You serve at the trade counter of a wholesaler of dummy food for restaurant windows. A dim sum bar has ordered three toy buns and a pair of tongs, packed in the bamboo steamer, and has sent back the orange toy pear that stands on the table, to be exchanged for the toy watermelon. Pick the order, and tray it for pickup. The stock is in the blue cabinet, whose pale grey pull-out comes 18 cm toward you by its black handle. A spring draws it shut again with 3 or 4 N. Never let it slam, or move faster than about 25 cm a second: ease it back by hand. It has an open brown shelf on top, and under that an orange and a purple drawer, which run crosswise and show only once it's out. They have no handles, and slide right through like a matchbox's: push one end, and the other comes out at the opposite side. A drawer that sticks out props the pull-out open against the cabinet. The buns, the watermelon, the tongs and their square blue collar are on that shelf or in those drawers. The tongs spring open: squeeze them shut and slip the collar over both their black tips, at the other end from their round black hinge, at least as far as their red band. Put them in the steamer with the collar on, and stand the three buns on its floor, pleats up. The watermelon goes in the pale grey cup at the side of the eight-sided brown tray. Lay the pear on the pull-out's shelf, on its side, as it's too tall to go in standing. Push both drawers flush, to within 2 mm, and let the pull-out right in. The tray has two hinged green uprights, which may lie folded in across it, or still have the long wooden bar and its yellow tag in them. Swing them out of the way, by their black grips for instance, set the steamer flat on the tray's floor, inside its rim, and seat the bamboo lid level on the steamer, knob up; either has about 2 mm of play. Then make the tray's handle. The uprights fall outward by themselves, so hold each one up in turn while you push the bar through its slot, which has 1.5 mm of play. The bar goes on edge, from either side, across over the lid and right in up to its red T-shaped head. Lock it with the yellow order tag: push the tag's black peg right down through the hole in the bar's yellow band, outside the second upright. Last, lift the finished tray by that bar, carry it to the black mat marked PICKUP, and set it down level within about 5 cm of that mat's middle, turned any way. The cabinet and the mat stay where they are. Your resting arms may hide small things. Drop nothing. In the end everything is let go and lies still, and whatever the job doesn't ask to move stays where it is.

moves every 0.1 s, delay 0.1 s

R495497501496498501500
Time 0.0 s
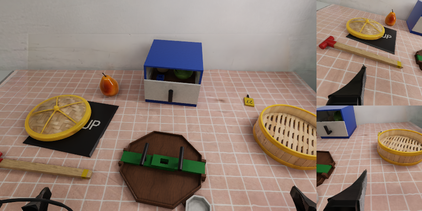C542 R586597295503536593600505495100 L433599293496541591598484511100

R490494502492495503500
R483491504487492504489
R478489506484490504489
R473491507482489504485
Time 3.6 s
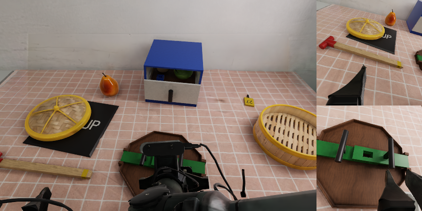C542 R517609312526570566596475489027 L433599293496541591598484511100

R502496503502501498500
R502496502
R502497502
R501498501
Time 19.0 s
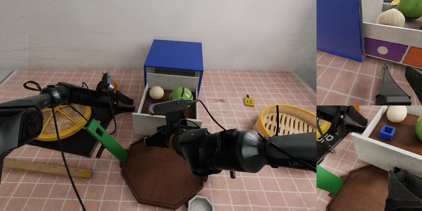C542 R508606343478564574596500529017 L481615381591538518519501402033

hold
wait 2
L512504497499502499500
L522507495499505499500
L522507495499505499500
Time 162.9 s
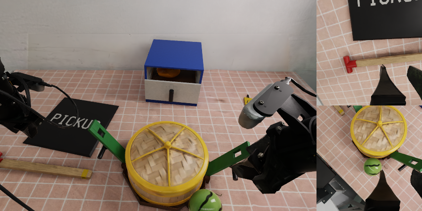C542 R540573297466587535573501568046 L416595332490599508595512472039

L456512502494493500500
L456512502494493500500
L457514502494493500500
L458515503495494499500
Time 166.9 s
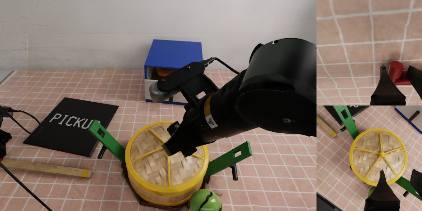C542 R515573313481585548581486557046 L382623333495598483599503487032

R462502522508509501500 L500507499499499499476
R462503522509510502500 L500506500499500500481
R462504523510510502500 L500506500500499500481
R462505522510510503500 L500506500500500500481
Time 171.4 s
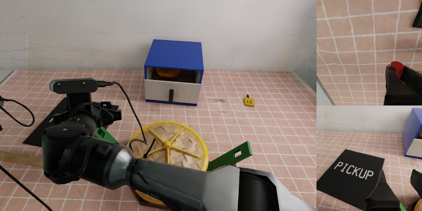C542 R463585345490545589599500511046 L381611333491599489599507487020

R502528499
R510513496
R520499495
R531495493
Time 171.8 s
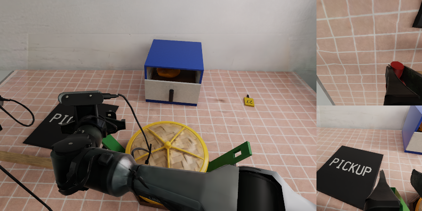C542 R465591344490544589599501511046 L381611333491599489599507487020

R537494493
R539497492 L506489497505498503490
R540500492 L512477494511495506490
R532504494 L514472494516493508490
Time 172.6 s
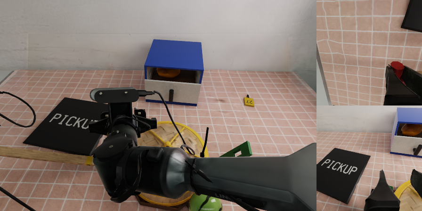C542 R482585340489543590599502511046 L387600329482598509598518499020

R504508500498500498500 L510484512522494508490
R504508500498500498500 L509486515523495508490
R504508500498500498500 L509487517523496507490
R504508500498500498500 L509489520524497506490
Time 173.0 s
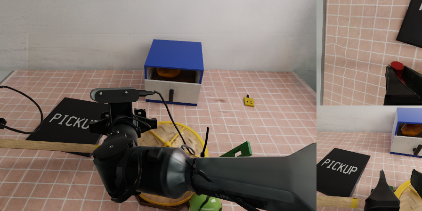C542 R482585340489543590599502511046 L391595331474592529596524510020

R503508500 L509489522524498506490
R503507500 L509491525525500505490
R503507500 L509492527525501505490
R502506500 L509494530526503503490
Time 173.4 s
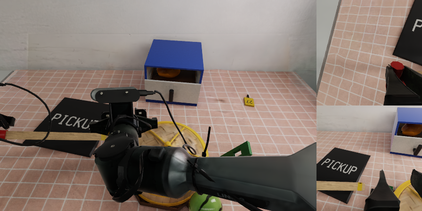C542 R483585340489543590599502512046 L394594336468582548595526519020

R502506500 L509495532526505502490
R502506500 L508497534526507501490
R501505500 L508499535527509499490
R501505500 L505503533525511497490
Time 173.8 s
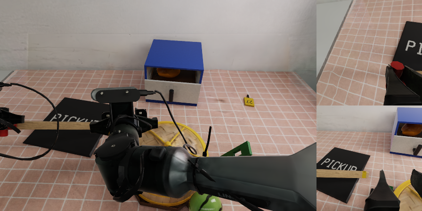C542 R483585340489543590599502512046 L396594345469566569595524520020

R501505500 L506504530524514494490
R501504500 L507503524522517492490
R501504500 L507500519521517491490
R501503500 L505497512519517490490
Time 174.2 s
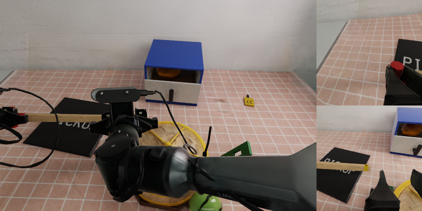C542 R483585340489543590599502512046 L395596353480549585598516513020

R501503500 L505495506518518490490
R501503500 L502491497517519489490
R501503500 L501486492517520489490
R501503500 L498479482516519491490
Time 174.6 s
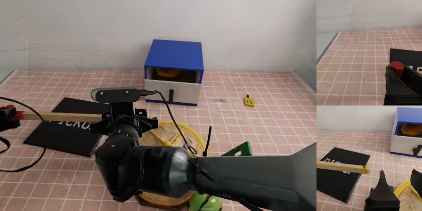C542 R483585340489543590599502512046 L393596354499534594600506499020

R501503500 L497476476514517492490
R501503500 L498478475512514493490
R501503500 L511486483508510494490
R501503500 L522493490505507495490
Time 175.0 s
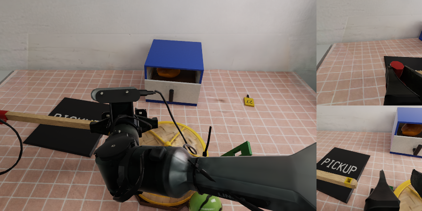C542 R483585340489543590599502512046 L388589347513520597599502486020

R501503500 L527497495503505496490
R501503500 L523496497503504497490
R501503500 L520494498503503497490
R501503500 L518493499503502497490
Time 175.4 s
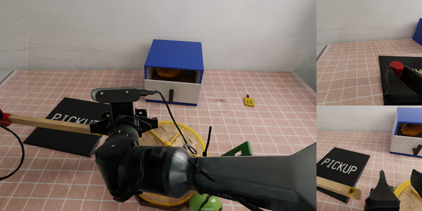C542 R483585340489543590599502512046 L393590345516520597599501483020

R501503500 L518493498503502497490
R501503500 L517494498503502497490
R501503500 L516495499503502497490
R501503500 L516495499503502497490
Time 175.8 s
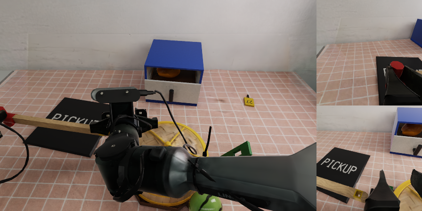C542 R483585340489543590599502512046 L396589344517519597598501483020

R501503500 L515495499503501497490
R501503500 L512494499503501497490
R501503500 L509494499502501497490
R501503500 L507495500502502497490
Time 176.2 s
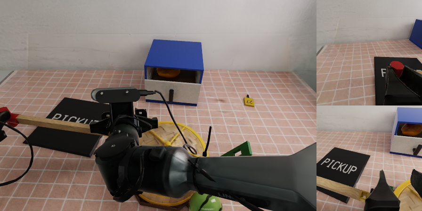C542 R483585340489543590599502512046 L399589344517519597599501483020

R501503500 L507496500502502497490
R501503500 L506496500502502496490
R501503500 L506496500502502497490
R501503500 L506497500502502497490
R501503500 L505498500501501497490
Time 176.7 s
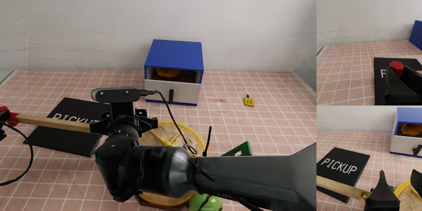C542 R483585340489543590599502512046 L399588344517518597598500482020

R501503500 L504499500
R501503500 L502500500
R501503500
R501503500
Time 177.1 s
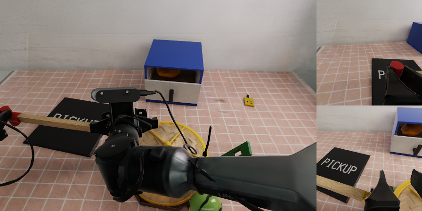C542 R483585340489543590599502512046 L400588344519517597598498481020

R501503500
R501503500 L501502500
R501503500 L503504501
R501503500 L504506501
R501503500 L502505501
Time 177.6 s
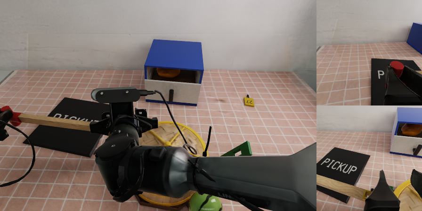C542 R483585340489543590599502512046 L401588344518517597598497482020

R501503500 L500504501
R501503500 L500504501
R501503500 L500504501
R501503500 L500504500
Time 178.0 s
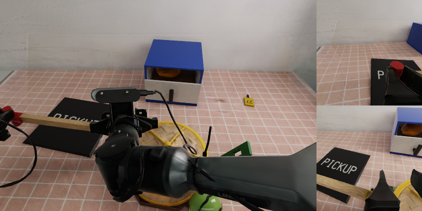C542 R483585340489543590599502512046 L401588344518516597598498482020

R501503500 L500504500
R501503500 L499503500
R501503500
R501503500
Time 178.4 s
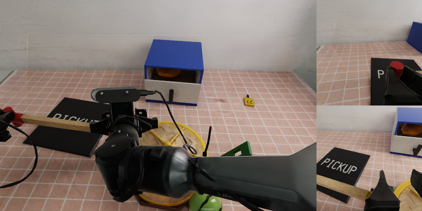C542 R483585340489543590599502512046 L401589344518517597598498482020

R501503500
R501503500
R501503500
R501503500
R501503500 L501499500
R501503500 L502500499
R501503500 L507500498
R501503500 L512500497
R501503500 L516499497
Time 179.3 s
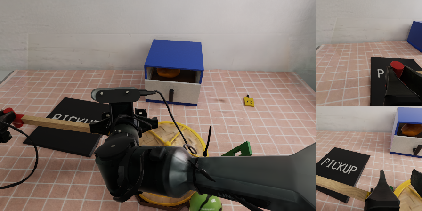C542 R483585340489543590599502512046 L402590344518517597598498482020

R501503500 L517497497
R501503500 L512496498
R501503500 L510496498
R501503500 L510496499
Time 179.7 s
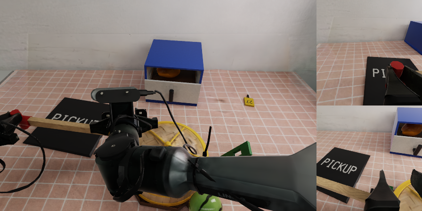C542 R483585340489543590599502512046 L406591343519517597598497482020

R501503500 L510497498
R501503500 L510498498
R501503500 L510499498
R501503500 L509499498
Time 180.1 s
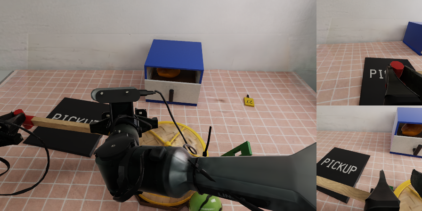C542 R483585340489543590599502512046 L409590343519516597598497481020

R501503500 L506499499
R501503500 L503499499
R501503500
R501503500
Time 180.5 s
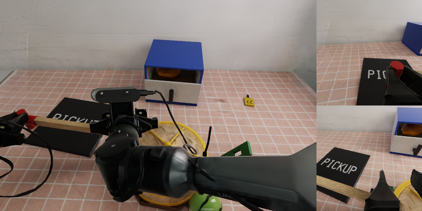C542 R483585340489543590599502512046 L411590343519516597598498481020

R501503500
R501503500
R501503500
R501503500
R501503500
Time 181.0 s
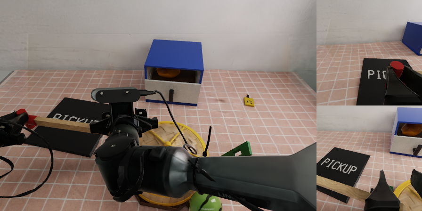C542 R483585340489543590599502512046 L411589342519516597598499481020

R501503500
R501503500
R501503500
R501503500
R501503500 L509500499
R500503500 L519499497
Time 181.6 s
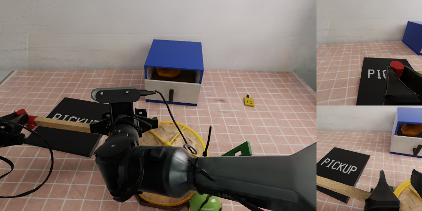C542 R483585340489543590599502512046 L412590342518517597598498482020

R501503500 L526498496
R501503500 L527498495
R503490499 L532497494
R505477498498500499500 L537497493
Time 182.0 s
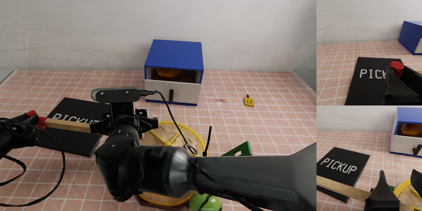C542 R483586340489544589599501512046 L420589341519517597598498481020

R506471498 L533498494
R516466495499501502500 L531497494
R526459492500502505500 L531497495
R536459490499503505500 L533497495502499501490
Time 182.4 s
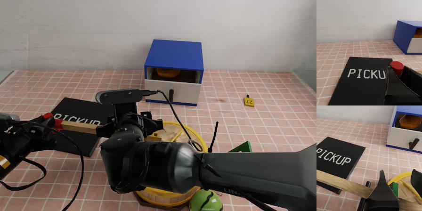C542 R487588338492552585599495512046 L432589338519518597598498481020

R529461495501504505500 L521497497
R531464495501504505500 L520497497
R535467493500504504500 L524497496
R543472490498505503500 L531497495
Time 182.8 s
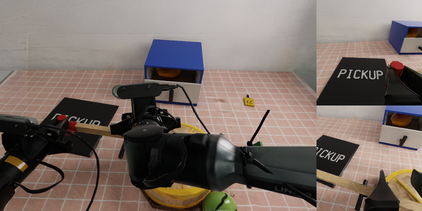C542 R497584335494556582599496510047 L442589336519517597598499481020

R529474493500504504500 L520497497
R526474493500503505500 L520497497
R529475492500503506500 L525497496
R536475490499504506500 L531497496
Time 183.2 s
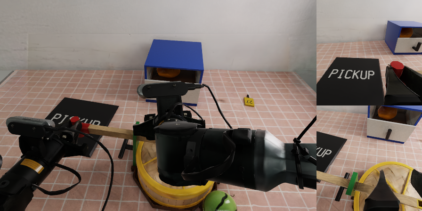C542 R510584332500562578600494506047 L451589334518517597598499481020

R524475493501503506500 L521496498
R524477493501503506500 L509496500
R528479492500503506500 L504496502
R536480491499505506500 L503496503
